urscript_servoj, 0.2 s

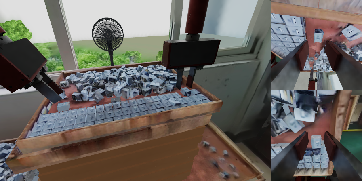R joints 50 75 -17 -79 -43 -98 -119, 444 -261 9, 0 0 -100, -2 -100 0, 33. L joints -48 67 16 -80 37 -81 26, 437 143 37, 6 -40 -91, 99 13 0, 33. Torso joints 332. Base. Head -14 30. Camera 85 -11 217, 85 -18 -49, -22 -98 -2
servoj([0.8779, 1.3146, -0.3018, -1.3853, -0.7419, -1.7045, -2.0682]) # right
rq_move(164) # right
servoj([-0.8395, 1.1731, 0.2753, -1.4016, 0.6469, -1.4052, 0.4567]) # left
rq_move(163) # left
set_torso([0.332])
set_base([0.000, 0.000, 0.0000])
set_head([-0.2441, 0.5211])

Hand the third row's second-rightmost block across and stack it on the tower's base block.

servoj([0.8731, 1.3114, -0.3066, -1.4029, -0.7454, -1.6881, -2.0624]) # right
servoj([-0.8621, 1.1944, 0.2827, -1.4014, 0.6408, -1.3876, 0.3948]) # left
rq_move(164) # left
set_base([0.000, 0.000, -0.0003])
